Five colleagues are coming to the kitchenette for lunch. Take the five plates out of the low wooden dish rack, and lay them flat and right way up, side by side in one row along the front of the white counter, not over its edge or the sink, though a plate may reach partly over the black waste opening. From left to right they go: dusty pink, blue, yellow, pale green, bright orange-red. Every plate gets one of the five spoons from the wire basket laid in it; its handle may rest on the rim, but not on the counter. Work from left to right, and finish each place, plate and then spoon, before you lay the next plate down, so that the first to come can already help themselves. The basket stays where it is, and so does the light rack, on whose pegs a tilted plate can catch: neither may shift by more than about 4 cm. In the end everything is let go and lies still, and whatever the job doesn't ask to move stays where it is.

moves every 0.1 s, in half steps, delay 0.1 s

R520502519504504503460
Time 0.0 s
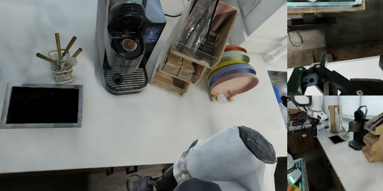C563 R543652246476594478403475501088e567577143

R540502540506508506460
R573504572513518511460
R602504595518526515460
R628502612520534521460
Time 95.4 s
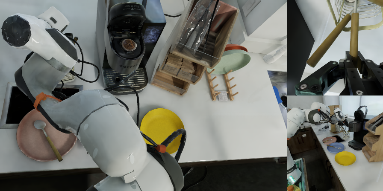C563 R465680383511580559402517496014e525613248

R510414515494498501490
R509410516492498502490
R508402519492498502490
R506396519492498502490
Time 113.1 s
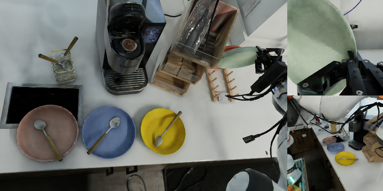C563 R658647383480531593511407534007e595599237

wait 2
R503490471
R506480444
R512482409478506514493
R512484377459510529493
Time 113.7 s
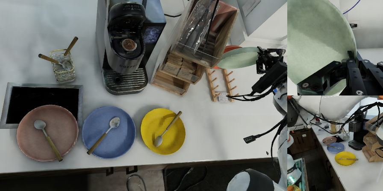C563 R660646380482531593513407534007e595597235

R500504363440514540493
R489520363429518546493
R475546370422520545493
R468566379418524545493
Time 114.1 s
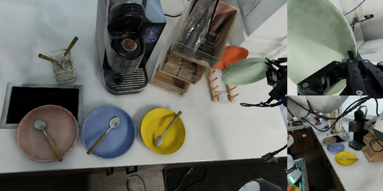C563 R664646366480551584530422554007e594592231

R464582385416528542493
R465588387415532537493
R466592388415534533493
R468594388416538530493
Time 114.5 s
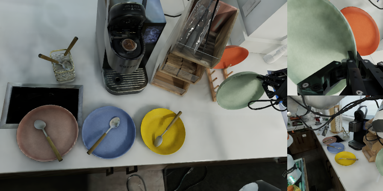C563 R660659350475578557553462576007e591590230

R471600388416542526493
R474604391417544523493
R475610393418546520493
R477612396419548519493
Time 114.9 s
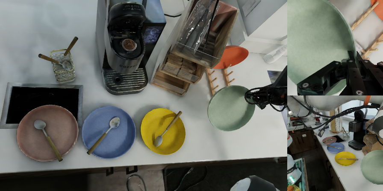C563 R654674335470591528570501571007e590592233

R478618398420552516493
R478622398420552516493
R483622411428548514493
R490618423438542511493
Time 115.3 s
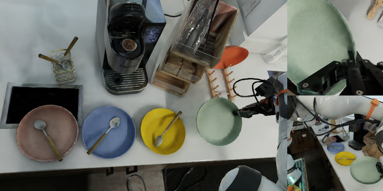C563 R650691323463593506582529550007e591597238

R501596447455528504493
R505574463466518500493
R508552477478510498493
R509538484485506497493
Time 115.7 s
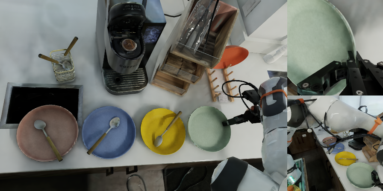C563 R648707317459591493585542531007e593606244

R510520485489504497493
R508506486492504498493
R509498488494502497493
R509496488494502497493
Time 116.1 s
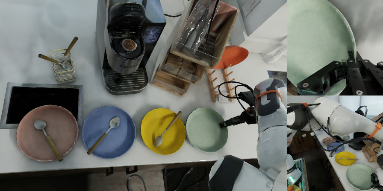C563 R648711316458591491586542529007e594609245

R508496486494502497493
R508496486494502497493
R508498486494502497493
R505498488495500498493
R502498492496500500520
R500500496497500499520
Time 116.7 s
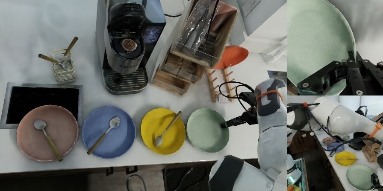C563 R649711315459591489587542527007e594609245

R499500498498500501520
R499500498498500501510
hold
hold
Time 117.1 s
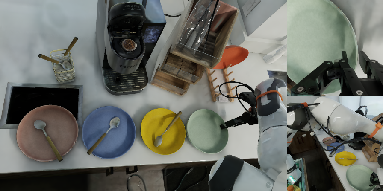C563 R649711315459591488587542527027e594609245

hold
hold
hold
hold
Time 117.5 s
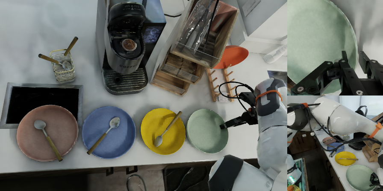C563 R649711315459591488587542527027e594609245

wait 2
R506484503
R514468504
R520448507503500501500
R525434509
R494418506516496500500
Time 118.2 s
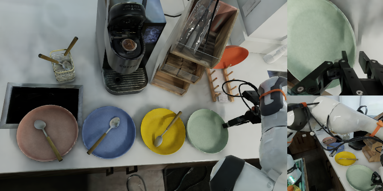C563 R651705315459590489586543527027e594608244

R461406503529494503500
R398408497543490504511
R344414494555490504511
R297428488558490507509
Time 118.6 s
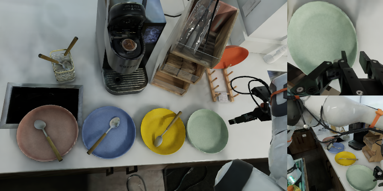C563 R649695318460592497586538534033e592601240

R267446475557488508500
R249472455553488510500
R248496440549488510500
R255508436548490508500
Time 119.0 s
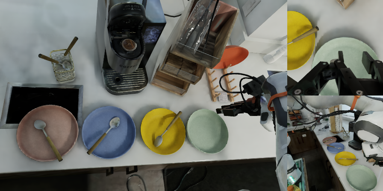C563 R619681323458588521582526551038e577580223

R267500445548490504500
R280482461547490499500
R289472469548488496500
R296468477547488495500
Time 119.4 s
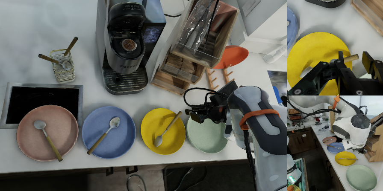C563 R590682322454582535578518560038e569571208

R304472480546486493500
R311476483544486492500
R317480486541486491500
R325484493538486491500
